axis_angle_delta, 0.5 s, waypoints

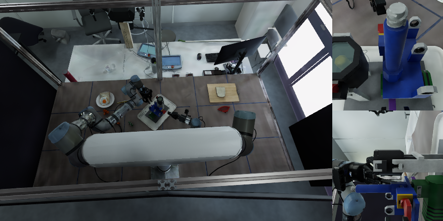R 467 -77 157, 46 89 1, 0 0 -100, 20. L 602 105 166, -32 -36 -88, -74 67 -1, 25. Camera -192 -6 1651, 42 -3 -91, -7 -100 0

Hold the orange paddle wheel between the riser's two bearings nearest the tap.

right position: -0.1 -0.2 0.0; rotation: -0.48 0.62 -0.62 0.2; gripper: 2.0
left position: -0.4 1.2 -0.7; rotation: 0.38 -0.89 -0.24 2.9; gripper: 2.4
